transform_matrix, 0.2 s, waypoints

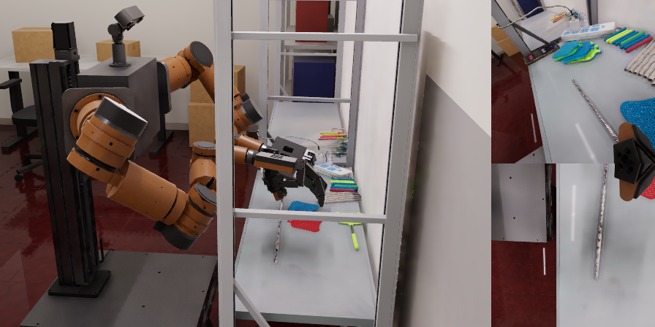R 487 -157 144, 0 0 -100, -76 65 0, 112, tips -95 -59 161, -150 -177 144, -125 -198 142, -37 -90 43, -19 -109 35. L 504 104 69, 10 52 -85, 97 12 19, 108, tips -93 60 160, -146 175 147, -122 196 144, -37 90 43, -18 109 34. Camera 508 -1777 851, -9 93 -34, 100 10 0
right matrix: -0.647 -0.762 0.000 0.487 -0.762 0.647 0.002 -0.157 -0.002 0.002 -1.000 0.144; gripper: 0.112; thumb: -0.095 -0.059 0.161; index: -0.150 -0.177 0.144; middle: -0.125 -0.198 0.142; ring: -0.037 -0.090 0.043; little: -0.019 -0.109 0.035
left matrix: -0.201 0.975 0.098 0.504 0.846 0.123 0.518 0.104 0.493 0.187 -0.850 0.069; gripper: 0.108; thumb: -0.093 0.060 0.160; index: -0.146 0.175 0.147; middle: -0.122 0.196 0.144; ring: -0.037 0.090 0.043; little: -0.018 0.109 0.034

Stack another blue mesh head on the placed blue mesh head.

right matrix: -0.648 -0.762 0.000 0.487 -0.762 0.648 0.003 -0.157 -0.002 0.002 -1.000 0.144; gripper: 0.111; index: -0.151 -0.178 0.144; middle: -0.126 -0.199 0.142
left matrix: -0.279 0.958 0.061 0.505 0.846 0.215 0.488 0.135 0.454 0.187 -0.871 0.090; index: -0.147 0.176 0.146; little: -0.018 0.109 0.035
